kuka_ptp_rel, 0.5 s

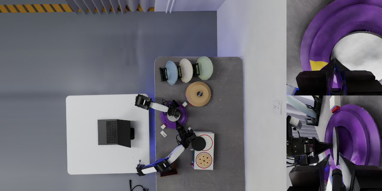R joints 36 130 96 -31 -58 17, 318 102 70, -31 82 -48, 34 -38 -86, 16. L joints -19 88 49 -41 3 -62, 258 192 26, 11 -11 -99, 66 -73 15, 0. Camera 63 333 2005, -1 0 -100, 100 -2 -1

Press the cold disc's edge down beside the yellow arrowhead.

R: PTP_REL {A1 -0.45, A2 0.00, A3 0.38, A4 -0.72, A5 -0.30, A6 -0.78}
R: GRIP(0.0)
L: PTP_REL {A1 0.07, A2 0.06, A3 -0.09, A4 0.15, A5 0.04, A6 0.08}
